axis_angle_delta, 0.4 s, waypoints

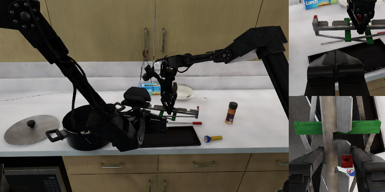R 473 -88 166, -2 -2 -100, 95 -31 -2, 33. L 325 19 246, 93 -25 -25, -26 -97 -1, 0. Camera -189 44 591, 88 -3 -47, -3 -100 0

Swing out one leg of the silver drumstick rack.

right position: 0.2 0.3 7.3; rotation: 0.05 -0.18 -0.98 8.6; gripper: 0.0
left position: 0.0 0.0 0.0; rotation: -0.82 -0.57 -0.01 0.1
